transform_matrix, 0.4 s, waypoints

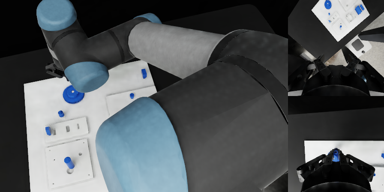R 664 53 57, 17 5 -98, -5 -100 -6, 14. L 326 249 324, 1 1 -100, -69 -73 -2, 85. Camera 149 6 757, 48 -16 -86, -30 -95 1
right matrix: 0.985 -0.046 0.167 0.664 -0.055 -0.997 0.047 0.053 0.164 -0.055 -0.985 0.057; gripper: 0.014
left matrix: 0.727 -0.687 0.007 0.326 -0.687 -0.727 0.014 0.249 -0.004 -0.015 -1.000 0.324; gripper: 0.085

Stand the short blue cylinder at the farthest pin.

right matrix: 0.995 -0.050 0.090 0.668 -0.052 -0.998 0.028 0.054 0.089 -0.032 -0.996 0.055; gripper: 0.000
